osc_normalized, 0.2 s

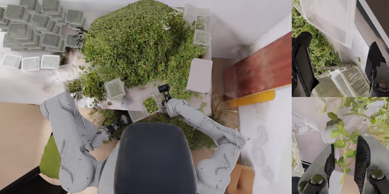R 368 -115 76, 31 12 -94, 36 -93 0, 20. L 226 163 63, 59 -57 -57, -28 52 -81, 49. Camera 181 9 1135, 19 2 -98, 7 -100 -1

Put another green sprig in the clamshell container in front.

[-0.023, 0.124, 0.059, 0.000, 0.000, 0.000, 0.74, 0.000, 0.000, 0.000, 0.000, 0.000, 0.000, 0.16]
